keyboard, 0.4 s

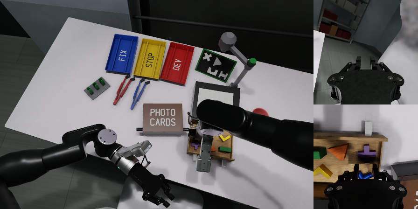R 159 803 182, 2 100 1, -99 2 15, 26. L 32 687 -29, 76 1 -65, -57 -46 -68, 20. Camera 855, 0 93 37, 100 0 0

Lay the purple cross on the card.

R> a3 f3 s2 q2 j1 x2
